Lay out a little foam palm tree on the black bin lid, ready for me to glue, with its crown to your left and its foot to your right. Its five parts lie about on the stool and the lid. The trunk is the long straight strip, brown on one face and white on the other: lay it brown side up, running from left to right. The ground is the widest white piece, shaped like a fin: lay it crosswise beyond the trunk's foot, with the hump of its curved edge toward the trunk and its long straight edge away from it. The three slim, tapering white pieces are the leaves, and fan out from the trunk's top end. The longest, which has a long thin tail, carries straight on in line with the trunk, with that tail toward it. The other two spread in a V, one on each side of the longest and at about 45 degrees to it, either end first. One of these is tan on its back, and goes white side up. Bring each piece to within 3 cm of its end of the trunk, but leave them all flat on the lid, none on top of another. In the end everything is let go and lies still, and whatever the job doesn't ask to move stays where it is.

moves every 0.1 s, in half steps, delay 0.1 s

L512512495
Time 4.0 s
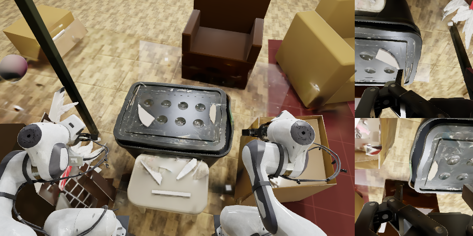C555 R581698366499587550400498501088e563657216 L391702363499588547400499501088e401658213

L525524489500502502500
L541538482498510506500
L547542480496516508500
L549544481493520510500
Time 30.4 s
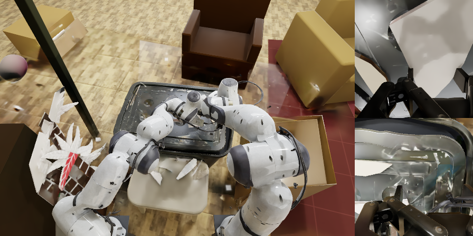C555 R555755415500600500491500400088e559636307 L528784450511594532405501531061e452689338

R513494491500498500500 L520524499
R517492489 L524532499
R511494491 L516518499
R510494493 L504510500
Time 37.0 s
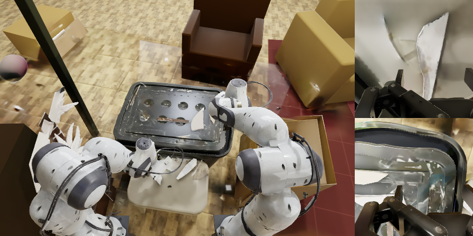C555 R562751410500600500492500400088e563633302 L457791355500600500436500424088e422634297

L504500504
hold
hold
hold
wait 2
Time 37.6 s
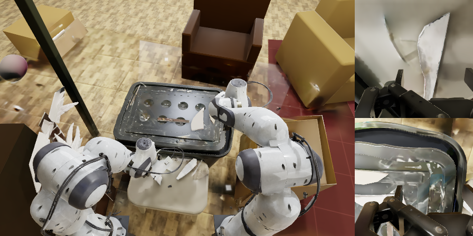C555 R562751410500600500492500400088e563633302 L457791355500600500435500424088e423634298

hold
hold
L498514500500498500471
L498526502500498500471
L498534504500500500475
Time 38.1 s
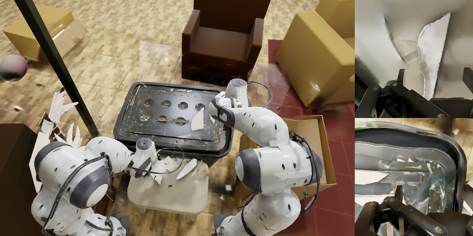C555 R562751410500600500492500400088e563633302 L457793355500600500436500423079e424635299

L502528502500502500485
L502522502500502500494
L500518500
L500514502
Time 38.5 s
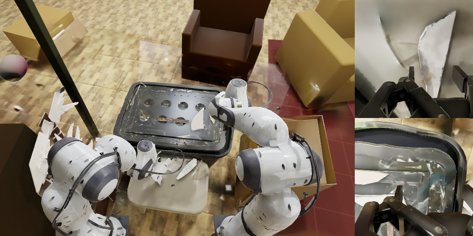C555 R562751410500600500492500400088e563633302 L457799355500600499435499424059e429638303

L500512502
L502514502
L500516500
L500510500502500500460
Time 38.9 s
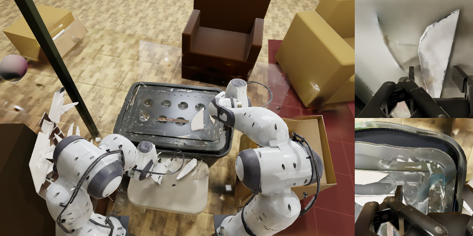C555 R562751410500600500492500400088e563633302 L457802355500600499435499424059e431640306

L500502502500500500460
L500500500500500500460
L500500500500500500460
L500500500500500500464
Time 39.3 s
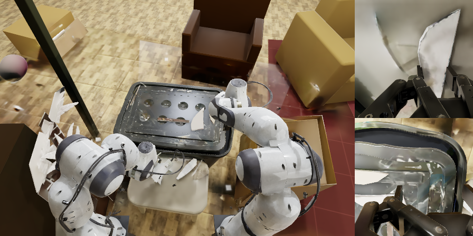C555 R562751410500600500492500400088e563633302 L457803356500600499435499424036e431640307

L500500500500500500466
L500500500500500500466
L500474500500500500466
L500448502
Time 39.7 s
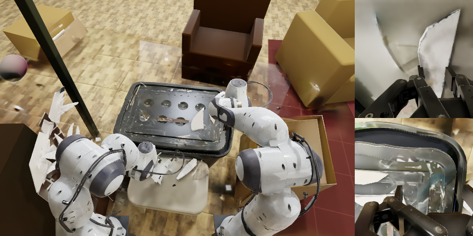C555 R562751410500600500492500400088e563633302 L457802356500600500435499424034e429639305

L496428508
L491430516500504500490
L491452518
L491464526500516502490
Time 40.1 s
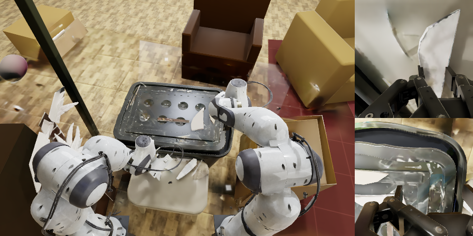C555 R562751410500600500492500400088e563633302 L456788359501600500434500425034e421634298

L488468535500532502490
L481470547500536500490
L479476547498536500490
L484488545498538500490
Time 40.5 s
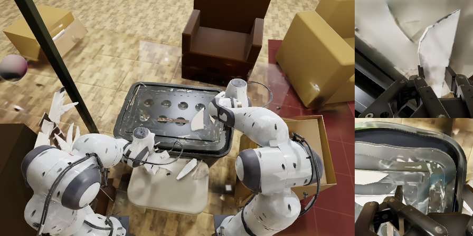C555 R562751410500600500492500400088e563633302 L453782367500600500417500444034e418633297

L487492549500538500490
L485496549500536500490
L483498547498536500490
L483500549498536500490
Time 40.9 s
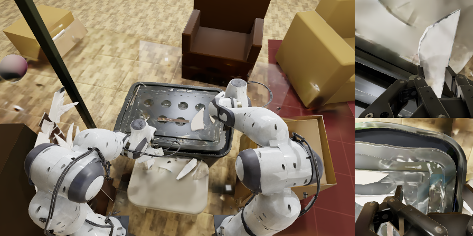C555 R562751410500600500492500400088e563633302 L451781376500600500406500467034e419634300

L485500549500538500490
L485500547500538500490
L485500547498536500490
L485500551498536500490
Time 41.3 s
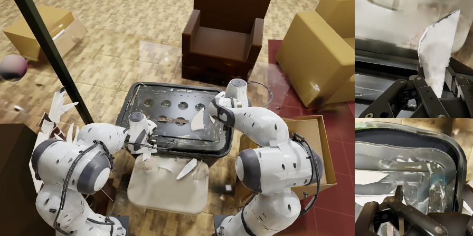C555 R562751410500600500492500400088e563633302 L447781387500600500400500495034e421637305

L485500551500538500490
R499508512500506500500 L487500547500538500490
R497516526500512500500 L485500547498536500490
R496524536498524500500 L485500549498536500490
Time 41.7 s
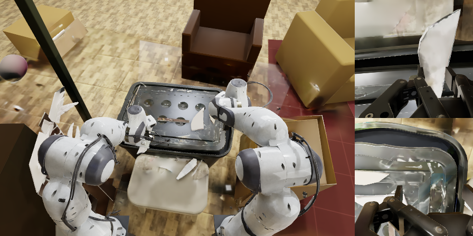C555 R562752411500600501489500401088e563634304 L444781397500600500403500524034e422639311

R494526538498532500500 L485500551500538500490
R496522536500536500500 L485500549500538500490
R494520534500536500500 L485500549498536500490
R494522534498534498500 L485500549498536500490
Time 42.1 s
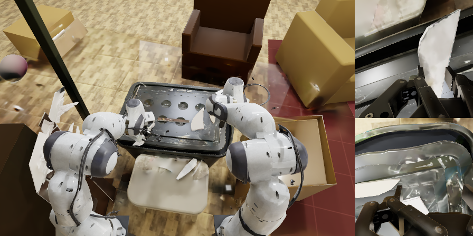C555 R561757419499600500465500406088e558638311 L441781407500600500414500550034e422643317

R494522536498536498500 L485500549500538500490
R494522536500536500500 L485500549500538500490
R494522534500536500500 L483498549498536500490
R496522534500536500500 L483498551498536500490
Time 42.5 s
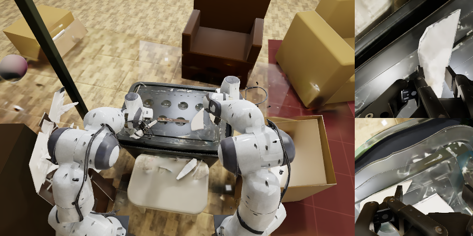C555 R560761425500600500441500419088e554642318 L438782418500600500431500573034e421647323

R496522538498534500500 L483498549500538500490
R496522536498534500500 L485500549500538502490
R496522536498536500500 L485500549500536502490
R494522534500536500500 L485500551500536500490
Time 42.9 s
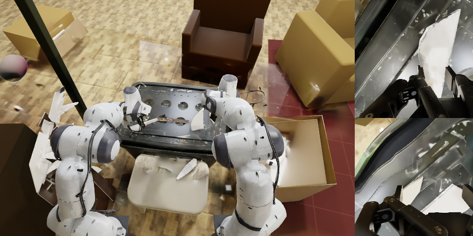C555 R559766433500600500420500440088e550648326 L434782429500600500458500591034e419652330

R494522534500536500500 L481500549498538500490
R496522534498536500500 L481502549498538502490
R494524534498536500500 L485502551500538502490
R494524536498534500500 L485508551500534500490
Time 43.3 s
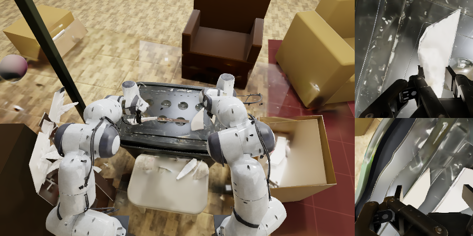C555 R558770439500600500408500461088e547653331 L431782438500600500482500598034e416658336

R494522534498534500500 L481512553498532500490
R496522534498536500500 L483528547498520500490
R496520532500532500500 L490538538500508502490
R497516520500520500500 L495530520
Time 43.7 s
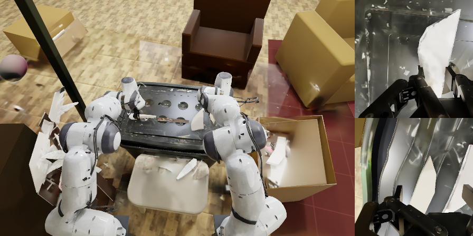C555 R556775446500600500401500487088e545660337 L428787448501600500500500600034e414666343

R497514520498522500500 L497520510
R497514524498528500500 L498516502
R497516524498520500500 L498518500
R497516518500512500500 L498510504500500500517
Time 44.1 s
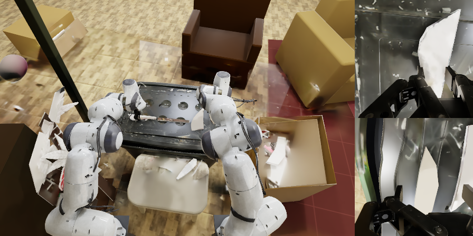C555 R555778451500600500400500505088e544665340 L427793450500600500501500600034e415670345

R499510514500510500500 L498498502500500500517
R499510514500510500500 L498498500500500500517
R499512514498508500500 L500500500500500500510
R499510514498508500500
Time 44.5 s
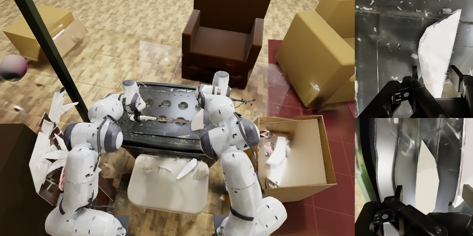C555 R555780453500600500401500512088e543669343 L427793450500600500501500600051e414671346

R499510514498508502500
R497508510500506502500
R500506504
R498504502
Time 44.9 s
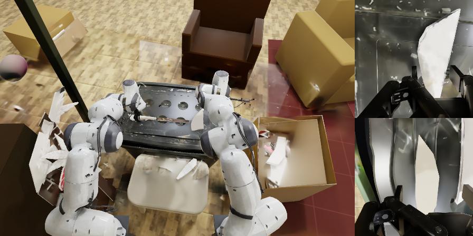C555 R555781455500600500401500516088e543671344 L427793450501600500501500600052e414671346

hold
hold
hold
hold
R504514508498502500475 L500484500
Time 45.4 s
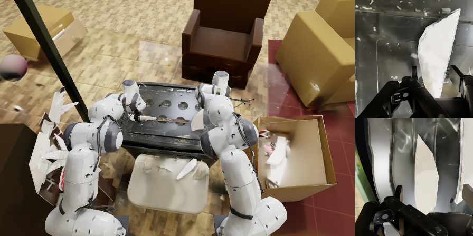C555 R555781455500600500401500516088e544672344 L427793450500600500501500600052e414670346

R507526516498502500475 L500468500
R507540516500500500477 L498452498
R501540510500500500488 L498454496
R498534504 L500464496
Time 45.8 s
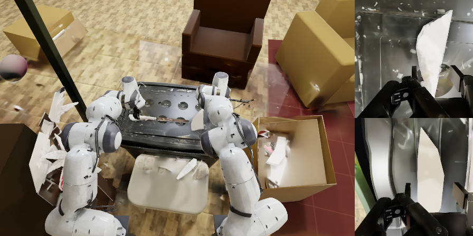C555 R556787458500600499401500517064e544676347 L427785450500600500501500600052e414668344

R498516504 L500482498
R502508504 L500486498500500502536
R500504500 L500484498500500500536
R498506498 L500480498500500500532
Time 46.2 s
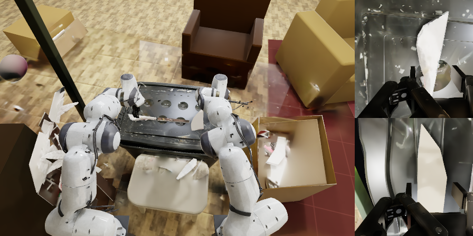C555 R556791458500600500401500517063e545679348 L427781450500600500501500600060e414665342

R500508500 L500482498500500500524
R500506500 L500488498500500500515
R500506500 L500486498500500500505
R500506502 L500486498
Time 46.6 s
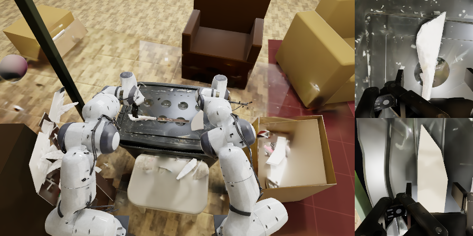C555 R556792458500600499401500517063e545679349 L427777450500600500501500600088e414664341

L500490498
R500504502500500500460
R498502500500500500460
R500502500500500500460
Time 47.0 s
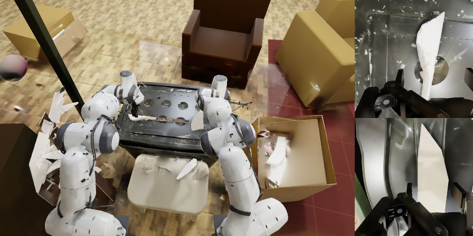C555 R556793458500600499401500517051e545680349 L427776450500600500501500600088e414663341

R500500500500500500460
R500500500500500500460
R500500500500500500460
R498476498500500500460
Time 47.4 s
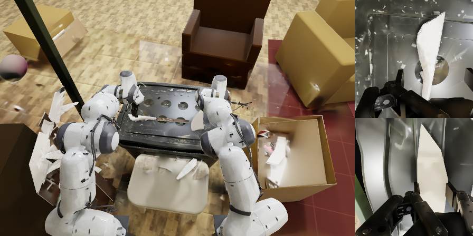C555 R556793458500600499402500517042e545679349 L427776450500600500501500600088e414663341

R496450498
R483432487500498504490
R471434476500494508490
R477462479500494506490
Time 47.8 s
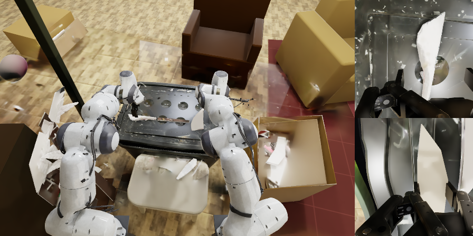C555 R553783458498600500401498516042e545674346 L427776450500600500501500600088e414663341

R473472479499488514490
R465476476501480524490
R457468472502478532490 L511490491500498492500
R460470470504476532490 L519478481499494486500
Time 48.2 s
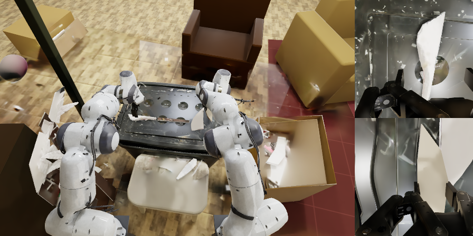C555 R546776453485599500401485505042e547667343 L428775450501600500501500600088e413662340

R454480470506476532490 L523468473499492472500
R452484469506478532490 L523470475500490464500
R454480470508480530490 L521474475498490460500
R453478472508480530490 L525474475498490462500
